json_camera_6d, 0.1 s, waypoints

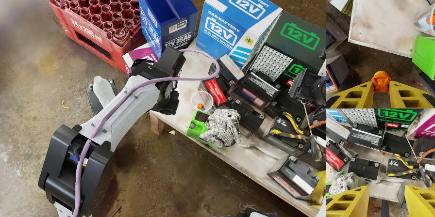R 337 -37 620, 15 -3 99, 93 35 -13, 38. L 0 -9 794, 10 21 97, 95 26 -15, 17. Camera 892, 0 -35 -94
{"right": {"position": [0.337, -0.037, 0.620], "rotation": [0.340, -0.937, -0.080, 0.929, 0.348, -0.125], "gripper": 0.038}, "left": {"position": [0.000, -0.009, 0.794], "rotation": [0.283, -0.944, 0.171, 0.954, 0.258, -0.154], "gripper": 0.017}}

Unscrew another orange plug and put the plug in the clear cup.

{"right": {"position": [0.336, -0.037, 0.620], "rotation": [0.340, -0.937, -0.077, 0.929, 0.347, -0.126], "gripper": 0.037}, "left": {"position": [0.050, -0.032, 0.792], "rotation": [0.396, -0.908, 0.137, 0.913, 0.374, -0.166], "gripper": 0.009}}
